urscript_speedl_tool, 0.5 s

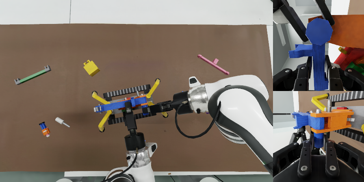R 44 542 -10, -84 51 -18, 50 86 11, 27. L -31 547 7, -20 -1 98, -1 100 0, 27. Camera 748, 0 99 11, 100 0 0

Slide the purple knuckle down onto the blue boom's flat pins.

speedl(in_tool([-0.001, 0.001, 0.001, 0.00, 0.00, 0.00]), a=5) # right
rq_move(148) # right
speedl(in_tool([-0.001, -0.002, -0.001, 0.00, 0.00, 0.00]), a=5) # left
rq_move(170) # left
